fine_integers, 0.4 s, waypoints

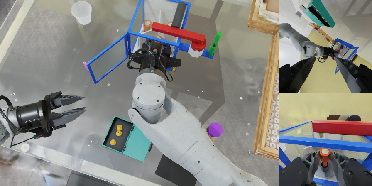R 547 35 109, 93 15 -34, 15 -99 -1, 26. L 287 183 122, 55 -83 -2, 68 46 -57, 54. Camera 123 -42 834, 32 10 -94, 30 -95 0
54736,3493,10905,-24913,-1867,-17469,2593,28666,18342,12218,3282,17004,-12179,5434

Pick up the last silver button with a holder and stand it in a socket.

54638,3548,10044,-24917,-1919,-17418,0,28665,18371,12276,3131,17038,-12258,5593
